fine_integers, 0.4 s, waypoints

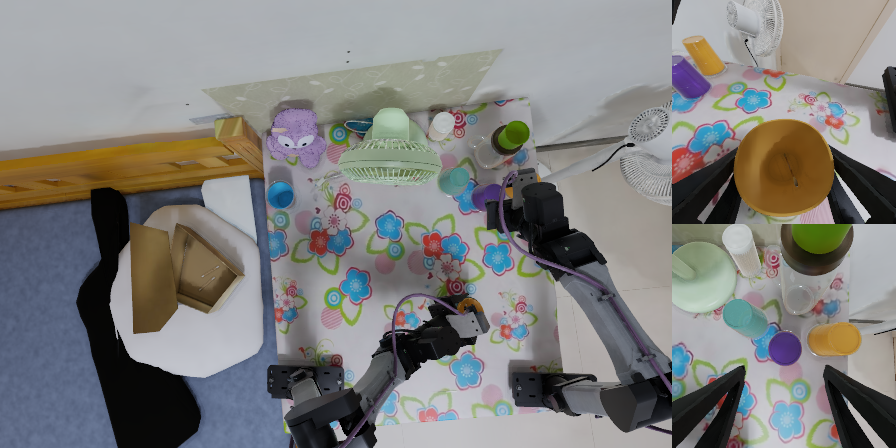R 452 -166 141, 50 9 -86, 17 -98 -1, 78. L 193 -95 88, 35 -78 -52, -91 -41 0, 68. Camera 329 162 1057, 7 7 -99, 1 -100 -7
45209,-16647,14134,-29668,-2562,-8193,7764,19349,-9472,8809,19712,-12787,11128,6785

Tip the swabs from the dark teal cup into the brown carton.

45215,-16645,14000,-29694,-2575,-8133,7734,19349,-9473,8809,19711,-12786,11125,7244
